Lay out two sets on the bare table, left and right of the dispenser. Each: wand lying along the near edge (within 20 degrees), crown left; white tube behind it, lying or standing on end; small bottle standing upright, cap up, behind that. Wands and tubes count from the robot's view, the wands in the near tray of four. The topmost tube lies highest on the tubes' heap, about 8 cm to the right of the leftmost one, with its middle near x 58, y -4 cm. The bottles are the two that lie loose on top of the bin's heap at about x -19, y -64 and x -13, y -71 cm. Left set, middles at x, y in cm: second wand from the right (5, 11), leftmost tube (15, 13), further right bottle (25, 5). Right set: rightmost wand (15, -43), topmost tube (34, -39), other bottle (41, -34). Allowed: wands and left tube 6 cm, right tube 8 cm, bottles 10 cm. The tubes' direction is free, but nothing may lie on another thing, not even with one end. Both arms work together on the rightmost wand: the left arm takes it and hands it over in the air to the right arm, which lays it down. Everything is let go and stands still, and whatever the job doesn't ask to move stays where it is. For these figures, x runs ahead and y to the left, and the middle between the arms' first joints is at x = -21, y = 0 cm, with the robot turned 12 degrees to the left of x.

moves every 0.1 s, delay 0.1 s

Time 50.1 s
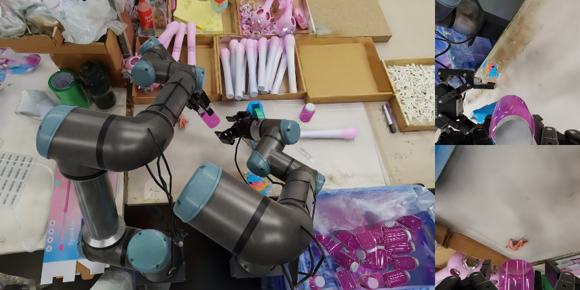C564 R509754390436564542445500416072 L496748398562567459444575536052

R504495497 L496496503
R502498499 L498498502
L499499501
hold
hold
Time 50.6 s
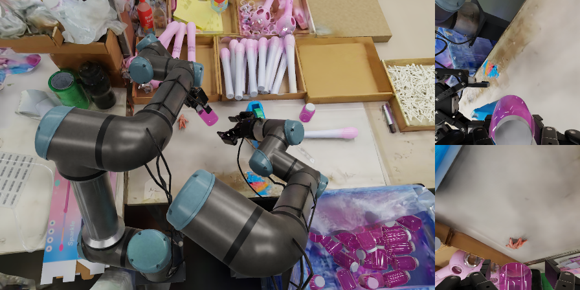C564 R511752389436564542445500416072 L495746399562567459444575536052

hold
hold
R503500502497502502488 L500506499502495507490
R507500502494505505488 L501510498504491513490
R512499504490508508488 L501514497505487519490
R516499505487511510490 L501516496507484523490
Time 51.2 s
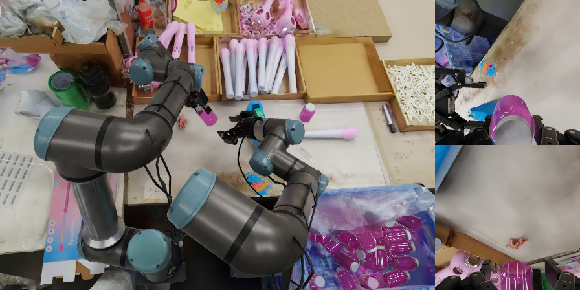C564 R511752389436564542444498417069 L494747399560570462440571535052

R519498506485513512494 L501517496508482525490
R520498506484514513500 L501518496508481526490
R521498506483514513500 L501518497508481526490
R521498506483514514500 L501519497508481526490
R522498507483515514500 L501520497508481526490
